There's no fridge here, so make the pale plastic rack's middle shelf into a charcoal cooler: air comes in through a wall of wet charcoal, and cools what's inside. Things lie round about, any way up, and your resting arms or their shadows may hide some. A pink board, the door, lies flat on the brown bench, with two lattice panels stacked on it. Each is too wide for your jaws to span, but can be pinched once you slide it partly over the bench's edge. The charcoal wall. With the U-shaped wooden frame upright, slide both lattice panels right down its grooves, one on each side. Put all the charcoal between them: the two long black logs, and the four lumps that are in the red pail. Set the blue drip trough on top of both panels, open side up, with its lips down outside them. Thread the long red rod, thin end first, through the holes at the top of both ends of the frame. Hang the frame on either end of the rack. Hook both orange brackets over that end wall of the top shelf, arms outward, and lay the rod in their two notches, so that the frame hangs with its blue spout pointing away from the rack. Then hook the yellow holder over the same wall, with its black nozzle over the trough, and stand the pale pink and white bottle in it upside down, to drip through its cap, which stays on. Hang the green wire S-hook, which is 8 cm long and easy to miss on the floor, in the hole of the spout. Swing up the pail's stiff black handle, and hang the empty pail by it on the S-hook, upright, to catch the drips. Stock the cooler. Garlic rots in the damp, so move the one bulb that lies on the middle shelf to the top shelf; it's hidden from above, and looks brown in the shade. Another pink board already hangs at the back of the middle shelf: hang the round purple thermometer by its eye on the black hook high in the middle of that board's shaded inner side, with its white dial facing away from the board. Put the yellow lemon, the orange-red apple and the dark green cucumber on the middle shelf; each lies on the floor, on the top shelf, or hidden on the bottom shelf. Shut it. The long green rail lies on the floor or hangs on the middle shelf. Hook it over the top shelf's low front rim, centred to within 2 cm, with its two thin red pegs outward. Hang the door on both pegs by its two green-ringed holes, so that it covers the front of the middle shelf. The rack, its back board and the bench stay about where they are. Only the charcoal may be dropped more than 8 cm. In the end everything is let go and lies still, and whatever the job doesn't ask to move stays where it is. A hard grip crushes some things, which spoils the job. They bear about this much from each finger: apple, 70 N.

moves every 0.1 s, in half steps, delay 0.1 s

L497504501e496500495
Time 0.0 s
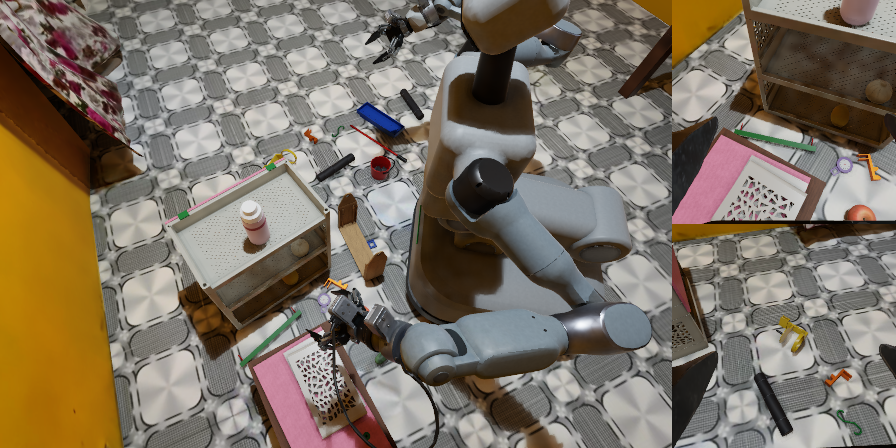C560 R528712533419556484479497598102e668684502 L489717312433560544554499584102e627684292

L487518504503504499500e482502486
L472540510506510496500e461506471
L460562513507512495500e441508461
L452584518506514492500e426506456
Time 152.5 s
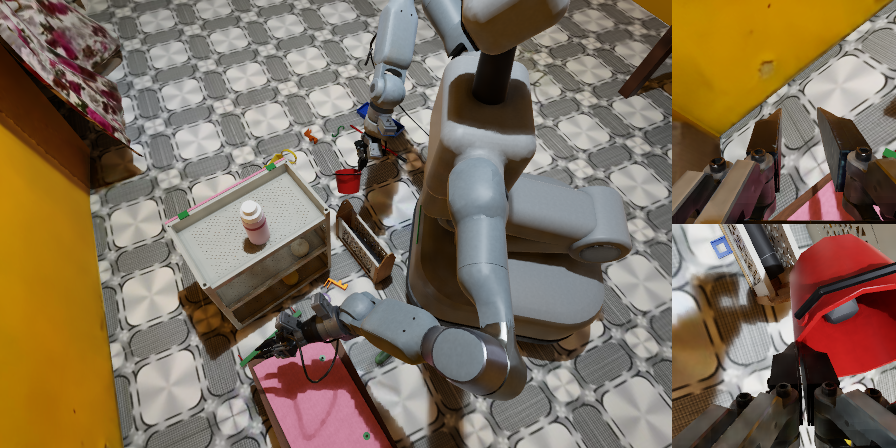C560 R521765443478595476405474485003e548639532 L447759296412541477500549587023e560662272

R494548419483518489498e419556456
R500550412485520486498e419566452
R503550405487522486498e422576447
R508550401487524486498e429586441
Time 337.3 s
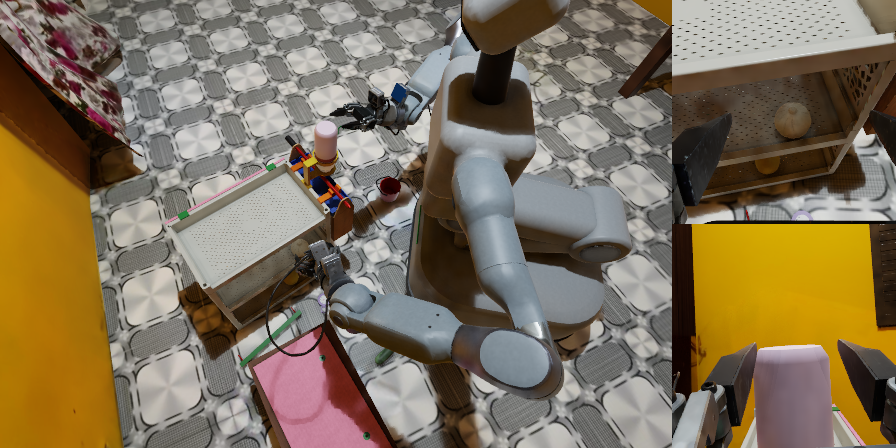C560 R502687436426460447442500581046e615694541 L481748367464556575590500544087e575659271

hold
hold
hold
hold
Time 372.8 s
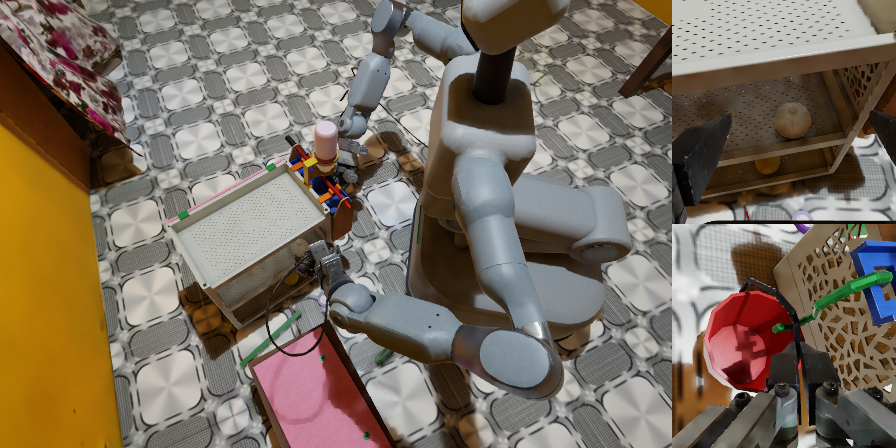C560 R499806438476570433420447473004e550682535 L481748367464556575590500544087e575659271

R497508496
R497508496
R499510497
R498510499
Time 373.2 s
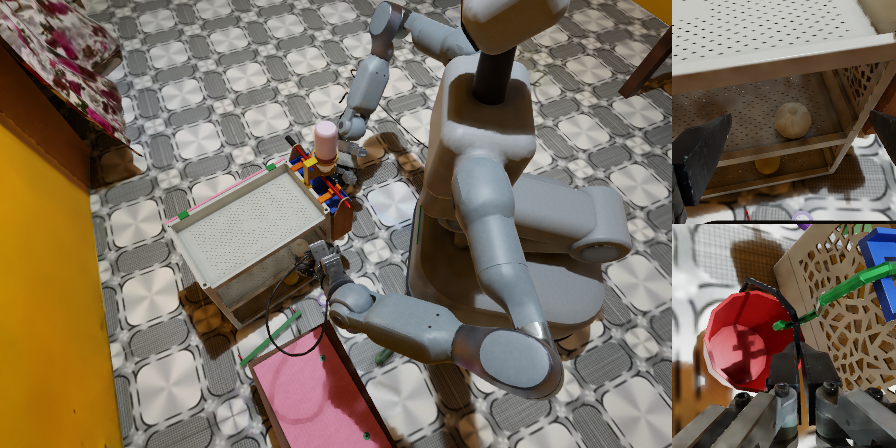C560 R499807438476570433420447473004e549683534 L481748367464556575590500544087e575659271

R500510500
R501510498
R501506498
hold
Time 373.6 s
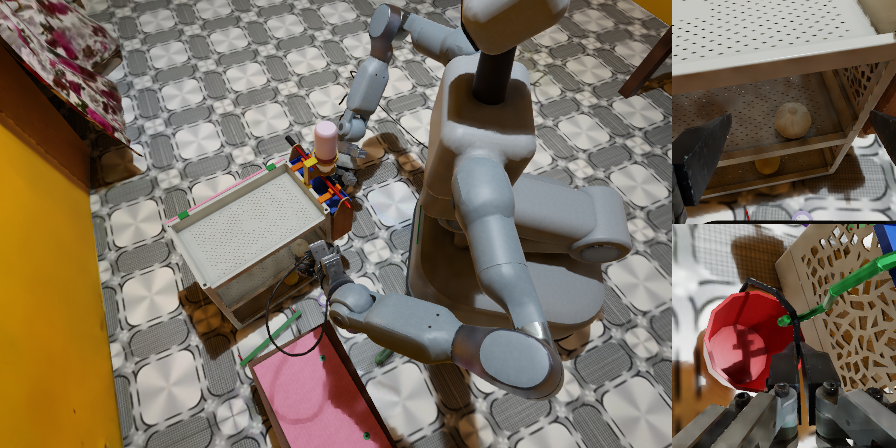C560 R499809438476570433419447473004e548684534 L481748367464556575590500544087e575659271

hold
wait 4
R500500500500500500514
R500500500501500498512
R500500500501500498509
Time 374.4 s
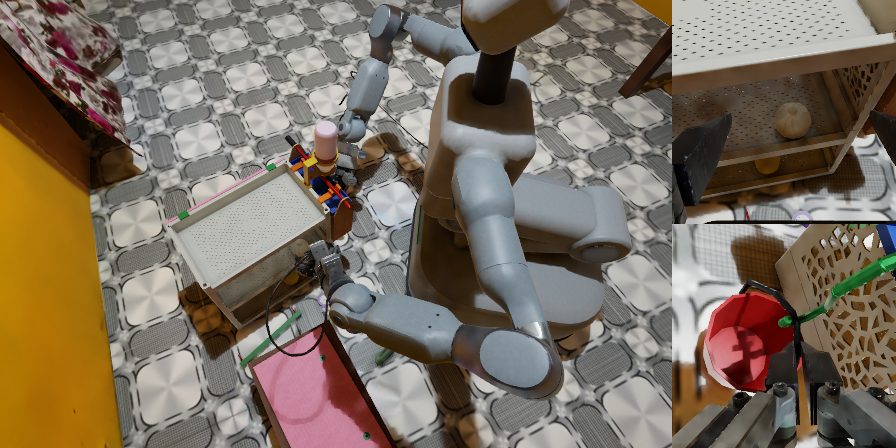C560 R499809438476570433419447474013e548684534 L481748367464556575590500544087e575659271

hold
hold
hold
hold
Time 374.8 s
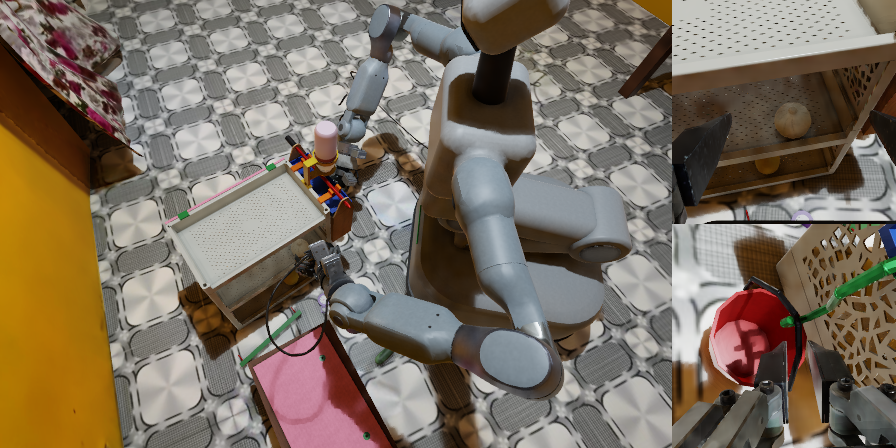C560 R499809438477570433419448473015e549684534 L481748367464556575590500544087e575659271

R505488512
R508474524
R512466533
R514464534
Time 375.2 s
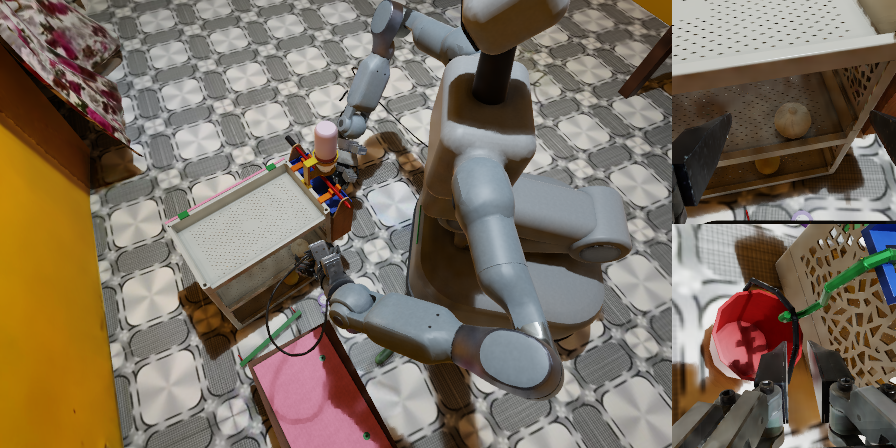C560 R500804443477570433419448473015e552681536 L481748367464556575590500544087e575659271

R511478522
R505492507
R505498498
R504500500
